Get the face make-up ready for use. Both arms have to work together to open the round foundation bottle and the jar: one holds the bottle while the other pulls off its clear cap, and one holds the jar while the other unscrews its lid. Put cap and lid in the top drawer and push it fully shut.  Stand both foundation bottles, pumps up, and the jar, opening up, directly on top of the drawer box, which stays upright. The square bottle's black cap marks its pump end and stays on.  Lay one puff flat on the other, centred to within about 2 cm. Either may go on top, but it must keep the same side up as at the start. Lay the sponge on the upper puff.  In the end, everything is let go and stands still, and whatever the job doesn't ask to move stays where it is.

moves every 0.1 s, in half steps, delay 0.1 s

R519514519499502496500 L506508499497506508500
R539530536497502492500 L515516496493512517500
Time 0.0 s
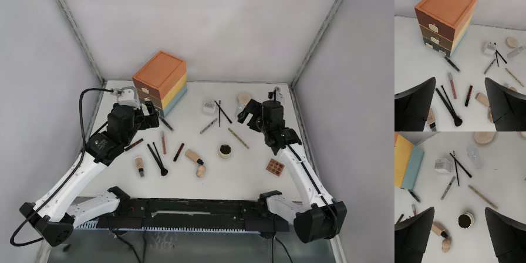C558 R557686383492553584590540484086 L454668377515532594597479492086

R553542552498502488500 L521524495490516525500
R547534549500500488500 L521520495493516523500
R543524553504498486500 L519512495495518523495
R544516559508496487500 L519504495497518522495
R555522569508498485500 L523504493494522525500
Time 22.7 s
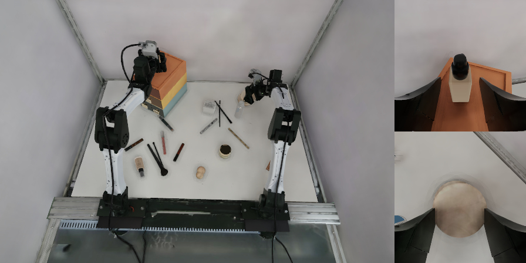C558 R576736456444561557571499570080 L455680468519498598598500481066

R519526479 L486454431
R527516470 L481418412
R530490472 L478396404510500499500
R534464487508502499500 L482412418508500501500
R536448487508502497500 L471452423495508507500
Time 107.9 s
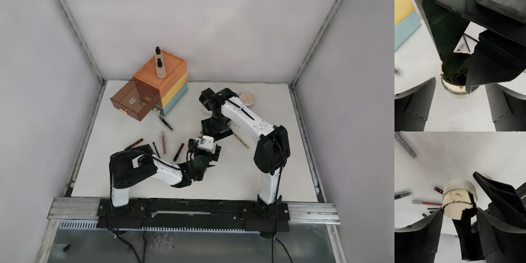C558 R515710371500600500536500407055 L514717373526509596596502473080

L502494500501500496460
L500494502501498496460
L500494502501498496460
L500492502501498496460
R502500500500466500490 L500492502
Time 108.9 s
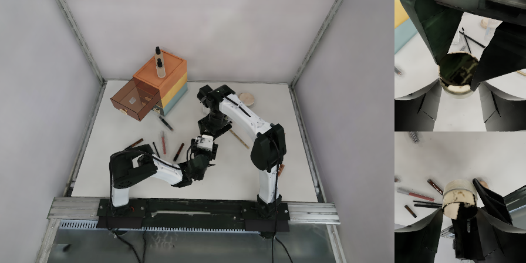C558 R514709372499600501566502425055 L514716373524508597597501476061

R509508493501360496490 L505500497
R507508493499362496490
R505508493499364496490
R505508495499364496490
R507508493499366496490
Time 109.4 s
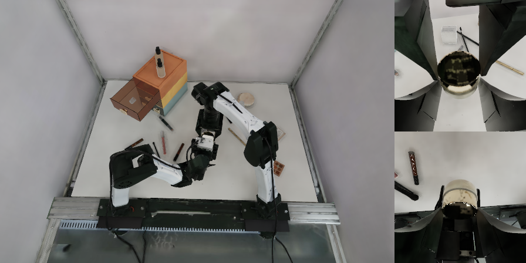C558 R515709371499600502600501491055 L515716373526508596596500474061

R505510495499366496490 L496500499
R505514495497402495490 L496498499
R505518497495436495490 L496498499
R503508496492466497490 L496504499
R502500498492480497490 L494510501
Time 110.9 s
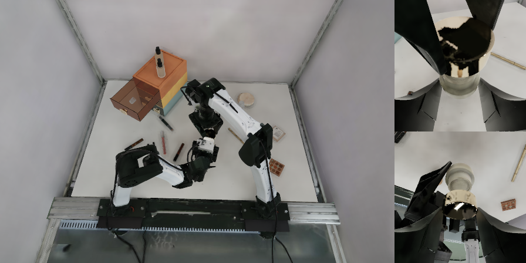C558 R516702370499600502586500552055 L516721373528509596596501472061

R496516501496496499490 L490502501
R496516501 L492502501
R496516501 L494502501
R496516501 L492502501
R496516501 L492502501
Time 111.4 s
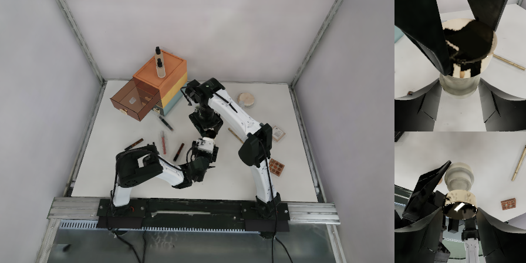C558 R516702370500600501585500552055 L516721373528509596596500472061

R496516501 L492502501
R496516501 L492502501
R496516501 L492502501
R496516501 L492502501
R496514501 L492502501
R496510501 L492502501
R496508501 L494502499
R496506499
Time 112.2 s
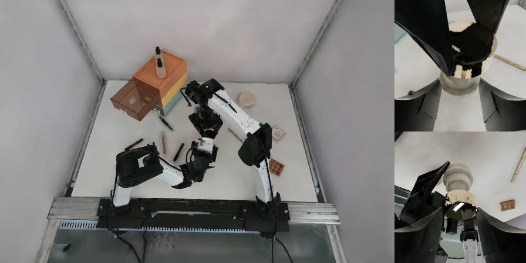C558 R516703370500600501585500553055 L515721373527508596596500473061

R496504499
R498504500
R498504500
R498504500
R498504500
R496504499
R498504500
hold
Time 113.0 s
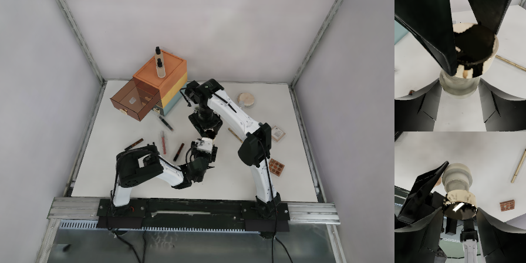C558 R516704370500600501584499554055 L514721373526508596596500474061

hold
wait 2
L479500481
L455502461
L452500458
L445472460
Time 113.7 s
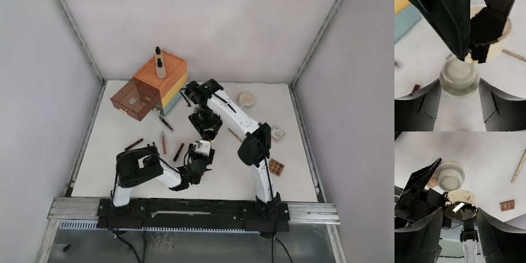C558 R516704370500600501584499554055 L509726370526511596596504474061

L444444469504500486490
L452444481502500484490
R506516515500510500490 L452440507502500486490
R514534530500520500490 L461442533499502490490
R520552545500528500490 L450448549497506495490
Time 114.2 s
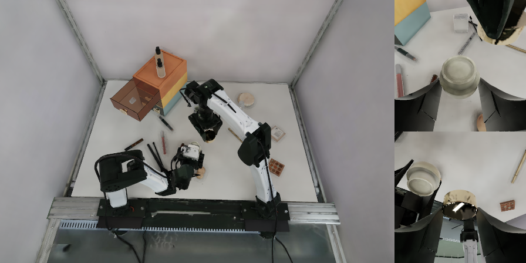C558 R516704371500600501585500553055 L499720366526509596596502473061

R518546539498526500490 L462460541496506499490
R518548545500528500490 L466462535496510501490
R514548544502528500490 L469468530495514507490
R517554547502532500490 L458466538495516509490
R516546541500528500490 L461466535495512507490
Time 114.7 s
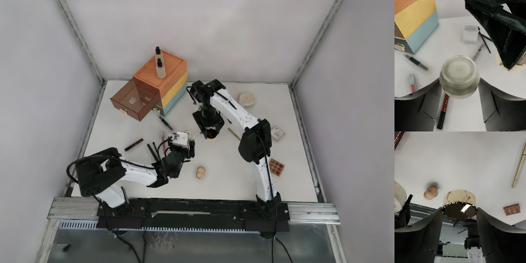C558 R519712378500600500591500542055 L490712375526509596597497475061

R518550543500530500490 L463464531495516505490
R518550545500532500490 L468466528495518507490
R519554547500534500490 L461460535495520509490
R518546539500530500490 L467460530497516506490
R520550541500530500490 L473452530497518504490
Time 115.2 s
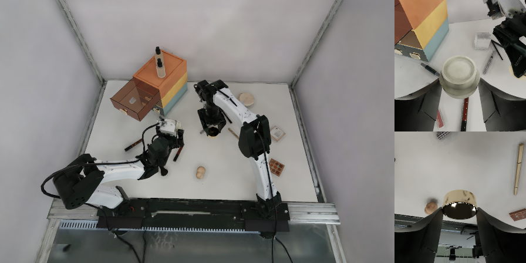C558 R522721385500600500596500526055 L478705384526512596597498474061

R518552541502532500490 L479442531500520502490
R521558548502534500490 L472426540500520502490
R518552539500530500490 L477424535504516499490
R516552529500524500490 L481422536506518499490
R510550518500516500490 L483426536504520499490
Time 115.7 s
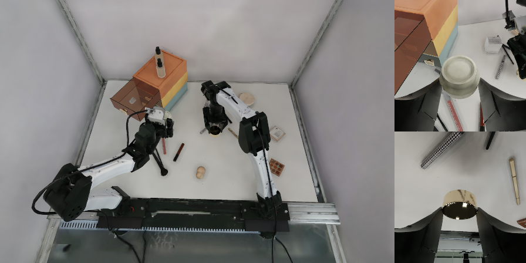C558 R526730393500600500599500511055 L468699391527515595596499473061

R504552513500512500490 L473424545504520501490
R502544510500510500490 L476424537506516499490
R504534511500510500490 L482422540508518497490
R505520507500508500490 L484426540508520499490
R507510505502508500490 L476422553508520499490
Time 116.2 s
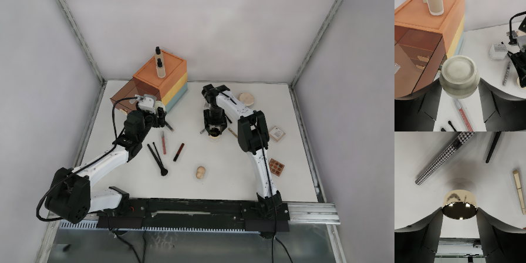C558 R526737394500600500600500507055 L460692399531516594595498469061

R508506503500506500490 L479430547508516499490
R508506501500506500490 L486436551508518499490
R508500503500506500490 L490442553506520501490
R508500503500506500490 L482436566508520501490
R508500501500506498490 L484438554510516499490
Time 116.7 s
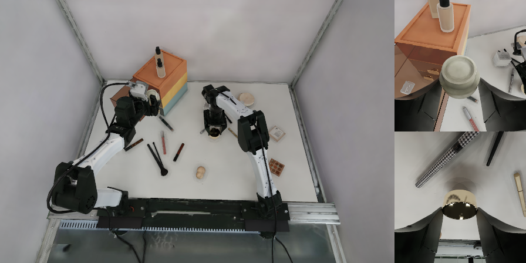C558 R525738395500600501600500507055 L453685410534515593594497466061

R508500501500506498490 L486440555510516499490
R508500501500506498490 L490444557510518499490
R508500501500506500490 L483440574512518502490
R508500501500506500490 L483444560512514502490
R508500501500506500490 L485448560512514502490
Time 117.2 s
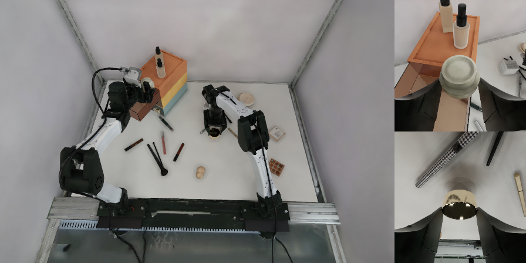C558 R525738395500600501600500507055 L448681422537514592593497463061

R508500501 L489448561512516502490
R506500501 L483444576514516502490
R506498501 L483450562512512502490
R506498501 L485460560512512502490
R506498501 L491464563512514502490
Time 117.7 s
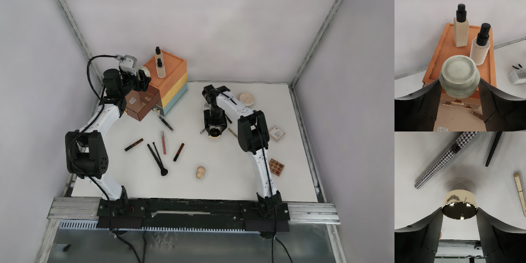C558 R526738395500600500600500506055 L442679437539512591592498461061

R506498501 L489462575512514502490
R506498501 L494482568512512502490
R506498501 L503496547510510501490
R506498501 L516500529510510501490
R504498501 L515478518514510502490
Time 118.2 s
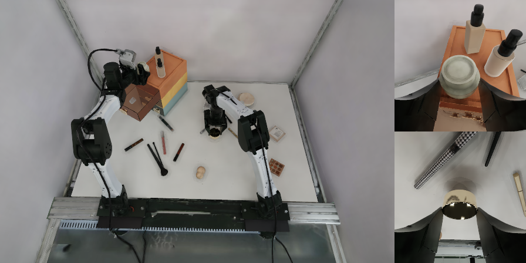C558 R526738395500600500600500505055 L439684449541514590591497459061

R504496501 L514466516518508503490
R502496502 L514460514520508503490
R500496502 L516466514518508503490
R500496502 L516472514516508502490
R500494502 L517470511514508502490
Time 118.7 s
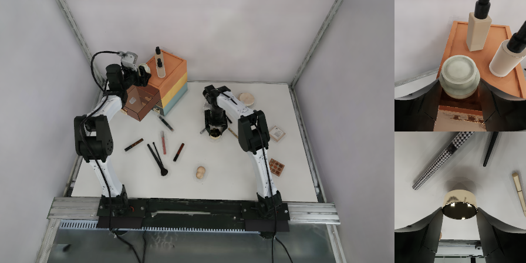C558 R526739395500600500600500504055 L439687451541513590591497459061

R500496502 L517474509514508502490
R500494502 L517480509512508502490
R500494502 L517486509510508501490
R500494502 L517488507510508501490
R500494502 L518490505508508501490
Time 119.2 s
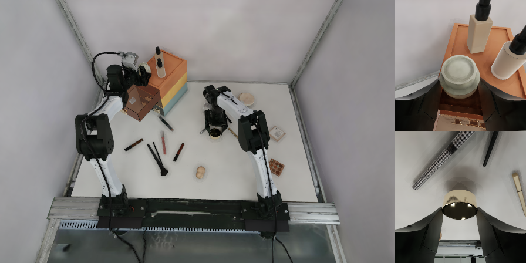C558 R526739395500600500600500504055 L439688453541510590591499458061

R500496502 L518490503506508501490
R500496502 L518488501506508501490
R500496502 L516488500504508501490
R500496502 L516488498504508501490
R500496502 L516488498504508501490
R500496502 L516488498504508501490
R500496500 L516488498504508501490
R500496500 L516490498504508501490
R500496500 L516490498504508501490
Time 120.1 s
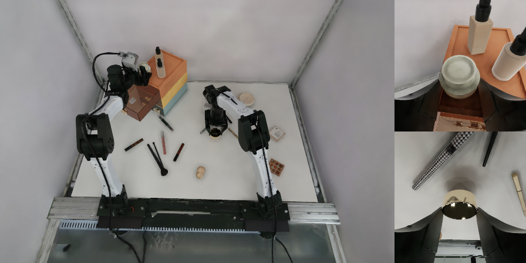C558 R527739395500600500600500504055 L439688453542509590591499458061

R500496500 L514488500504506501490
R500496500 L510488499504506501490
R500496500 L508490501
R498496500 L508488501
R498496500 L508490501
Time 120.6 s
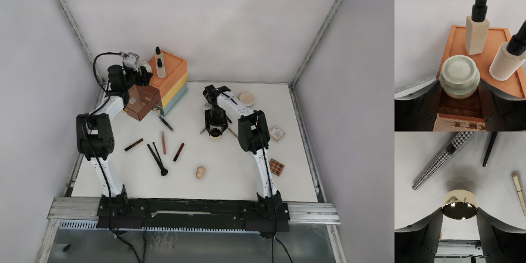C558 R527739395500600500600500504055 L441688453543509590590499457061

R500496500 L506490501
R500496500 L506490501
R500496500 L506490501
R500496500 L506488501
R498496500 L506488501
R498496500 L506488501
R500496500 L504488501
L504490501
L504490501
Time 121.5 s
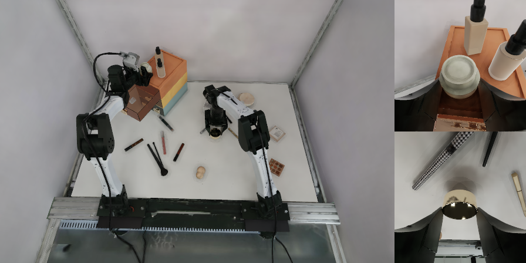C558 R527739395500600500600500504055 L441688453544509589590500456061

R498496500 L504490503
R498496500 L504488503
R500508500 L506494501
R500520502 L506500499
R500526502 L506502499
R497524504 L506506499
R497522504 L502508498502500500516
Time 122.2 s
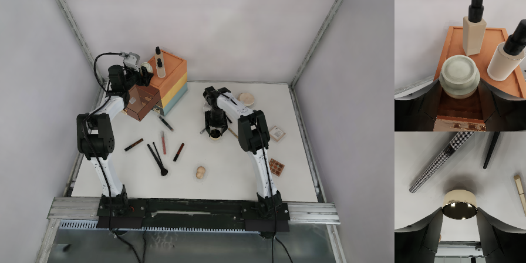C558 R527741394500600500600500504055 L442688453545508589589500455061

R497522504 L502508498502500500516
R498520502500500500523 L500508498500500500516
R498514502500500500523 L498514498
R500512502498500500522 L490510484
R500512500 L484502471
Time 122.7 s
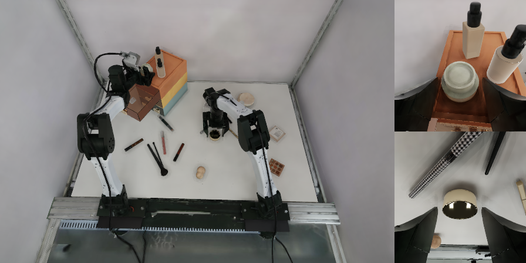C558 R526743395499600501600501504075 L442686454545505589589501455076

R500482498 L471488449494498501500
R500452498 L464470430
R500450498 L465464434
R497432492501502494500 L467450424496498501500
R495424477501504490500 L474450415490500501500
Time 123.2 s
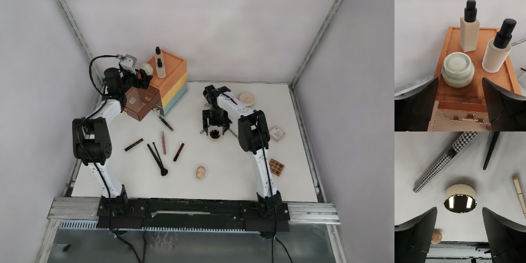C558 R526739395499600501600501504076 L440685447545507589589501454076

R488432456505508482500 L507468412476504498500
R484440443514512476500 L536472420468504497500
R476456432519514470500 L561482432462506496500
R477476424519514468492 L576496438456504498500
R481492437523516469492 L579496441454502497500
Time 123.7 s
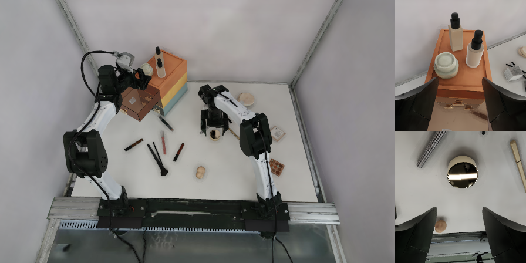C558 R524729388506600504600494499076 L442675436548511587588498452076

R488498446527520470494 L572492438454498499500
R493498469524516477500 L542492448464494499500
R490492472529516480500 L540496447464494501500
R488492470533514483500 L543504444463494503500
R488492458537514479500 L559504440459496506500
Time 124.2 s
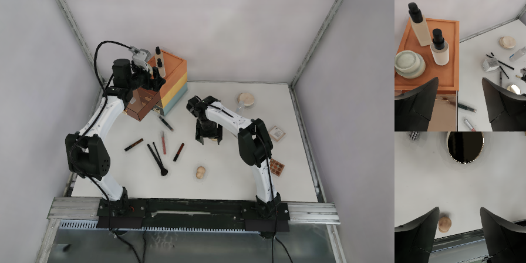C558 R520729375521597513597480489069 L460674428553529580585488448076

R487490468531510482500 L548502448467496505500
R484490471534510487494 L547520452465496507500
R488492474536512487494 L541546455460494510500
R491494462541512486500 L551560455456494514500
R492490473534510489500 L542552462464494513500
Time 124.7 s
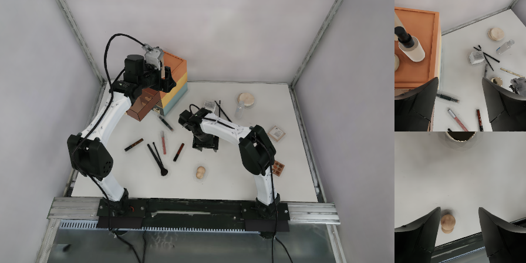C558 R517728366528592526595476481064 L473672421554541573583483447076

R486488474538508491500 L542554460465494515500
R489490476539508494500 L538558461467492517500
R491492468543508494500 L548558461467494517500
R491490476537506493500 L535552467471494516500
R487488476539504498500 L535558467471494516500
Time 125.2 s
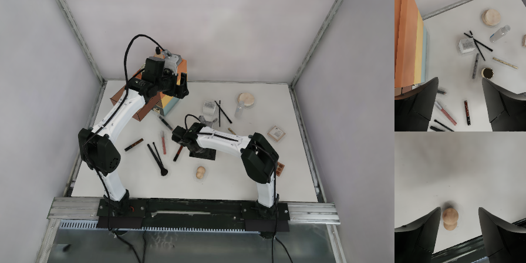C558 R514727357531586540594478474063 L486679415553555564583481447076

R489488480540506500500 L531560468473492518500
R492490471544506500500 L539564469475494521500
R491488478536504499500 L528556472477494517500
R489486478538502502500 L531560468479496519500
R490486482540502504500 L528562472479494519500
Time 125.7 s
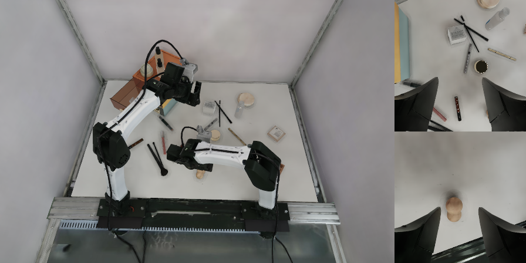C558 R510727349529579553594486469063 L498689410550566556583482447076

R494488475544502504500 L538564473481494521500
R493486481538500504500 L528554476483494520500
R492504489534500505500 L526562472483494522500
R496524499528502502500 L522562473485494522500
R498540500528500502500 L530564474485494522500
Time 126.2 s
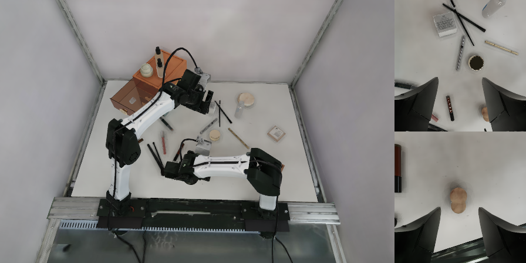C558 R508727343525572564594496467063 L508699406545574550583485446076

R495532503524498500500 L522554477487494520500
R493522505521496497500 L524562473487496522500
R494510511517498494500 L520562473487494522500
R500506512513498492500 L528566474488494525500
R505508509512496488500 L518556476489494523500
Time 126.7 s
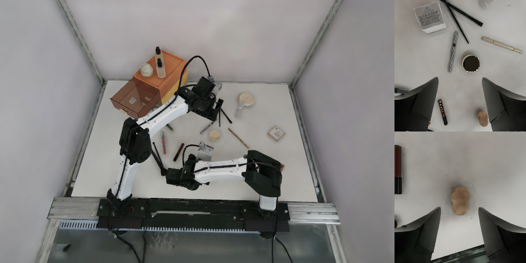C558 R507731342523569568594504465063 L517709403540580545583489445076

R505508509512496488500 L516562474488496525500
R505508509512496488500 L512562473488496525500
R507508509512496486500 L513560478491494523500
R507508507510496485500 L512558475491494523500
R507508507510496485500 L498558475491494521500
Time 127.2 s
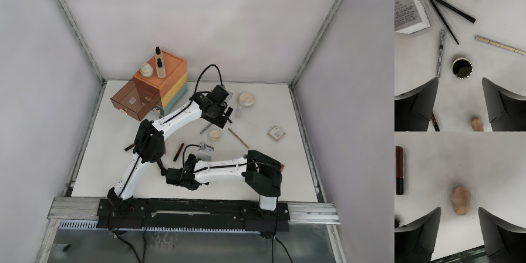C558 R507731342522569569593505465063 L526719400535584542582494443076

R507508507510494485500 L486548484493494517500
R507508507510494485500 L475540490496492516500
R507508507510494485500 L475536494496492514500
R507508507510494485500 L475542494496492514500
R507508507510494485500 L479542493496492514500
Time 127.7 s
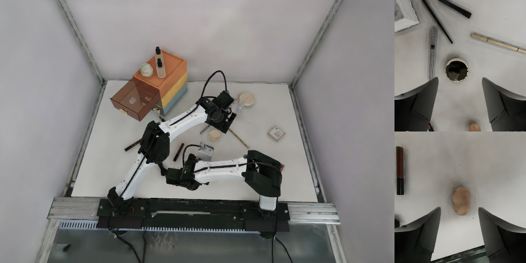C558 R507731343522569569593505465063 L530726398532586540582496442076

R507508505508496485500 L479544493496492514500
R507506505506496489500 L481544491494494513500
R506500503505498493500 L479544491494494513500
R506494503 L479538491494494511500
R506496503 L477532493496494512500
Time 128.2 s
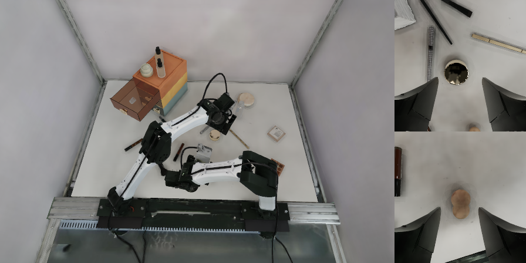C558 R507733343524565572594502466063 L530729398531586540582497443076

R506496501 L477526493496494512500
R506498501 L477522493496494512500
R506498499 L477520493497494510500
R506498499 L477520493496494512500
R506498499 L477520493496494512500
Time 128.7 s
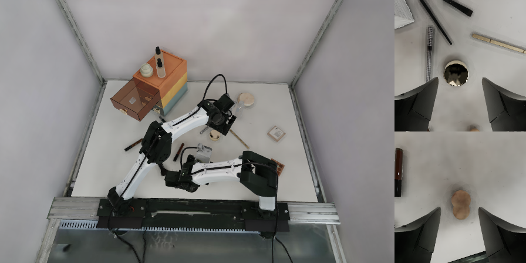C558 R507732343524565572594502466063 L530731398531587540582497443076

R506498499 L477518493496494512500
R506498499 L477518493496494512500
R506498499 L477518493496494512500
R504498501 L477518493496494512500
L477518493496494512500
L477518491495494509500
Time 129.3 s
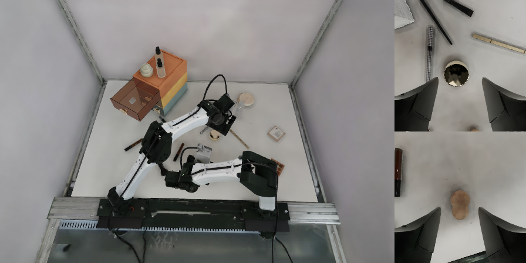C558 R507732343525564572594501467063 L530731398530587540582498443076

L479516491495496509500
L483514489495498507500
L487510492495498505500
L489508492497498506500
L489508492497498506500
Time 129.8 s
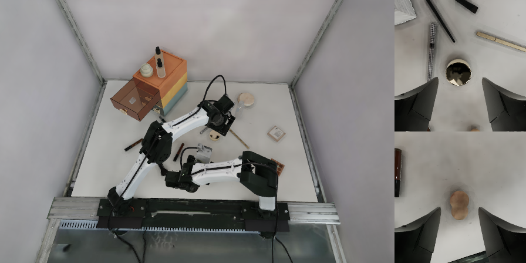C558 R508732343525564572594501467063 L529732398527587540583499444076

L489508492
L491508493
L491508493
L491508493
L491508495
L491508493
L491508495
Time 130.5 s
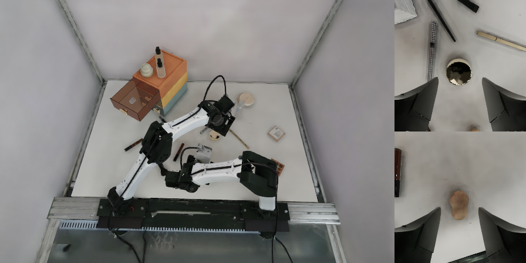C558 R508732343525564572594501467063 L528732397526588540583500445076

L493506495
L493506495
R499518504 L491520495
R501538506500498500500 L488534496
R501550508 L492546499
R501556506 L501540506
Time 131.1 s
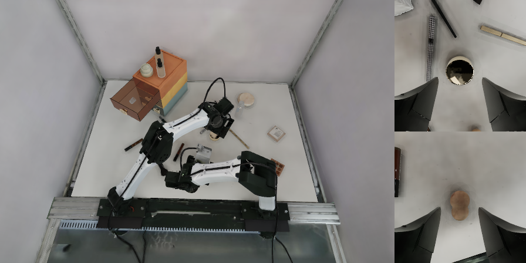C558 R508734343525564573594500467063 L526736396524589538583501445076

R497548508 L510528514503500494500
R494538511499498504500 L510528516503500494500
R496532512 L508526513
R499528510 L504524511
R501522508 L502516510
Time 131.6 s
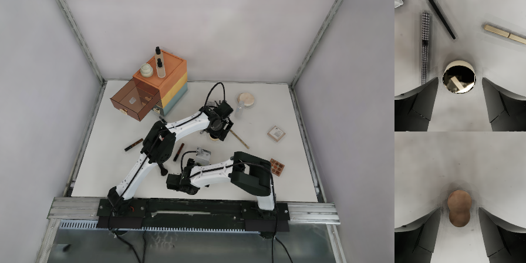C558 R508742344524564573595500469063 L527742396524589538583501445076

R501516506 L502510510
R503510507500498502460 L503504508
R503508505500500502460 L501504508
R505508505500500500469 L501504506
R503504505500500502495 L499504506
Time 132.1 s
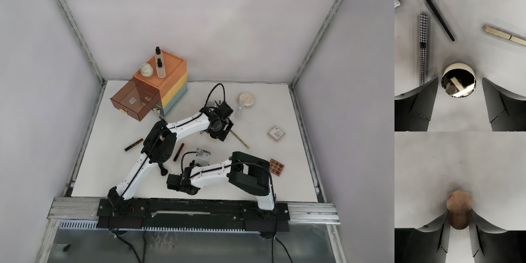C558 R507744344523564573595500469026 L527744397524589539583501445076

R503504505 L499504506
R503504505 L499504506
R505504505 L499504506
R505504505500500502506 L499502506500500498460
R505504505 L499504506500500498460
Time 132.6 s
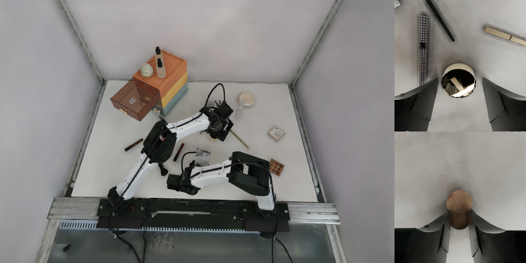C558 R507744344523564573595500470025 L527744397524589539583501445071

R503502505 L499504508501500496460
R504504503 L499504506501500496460
R504504503 L499504506500500498460
R504504503 L499506504500500498460
R504472503 L499474506
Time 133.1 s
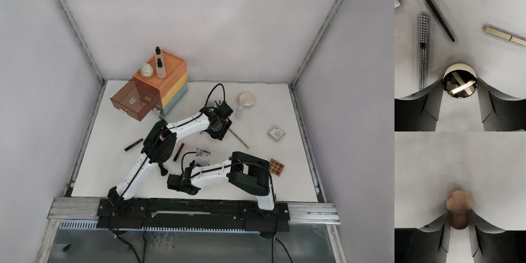C558 R507744345523564573595500470025 L527744397524589539583501445055

R504440501 L497442506
R504410501 L497410506
R498382500 L499382506
R494402499 L497404506
R500436498 L490440499
R509470495 L483480491
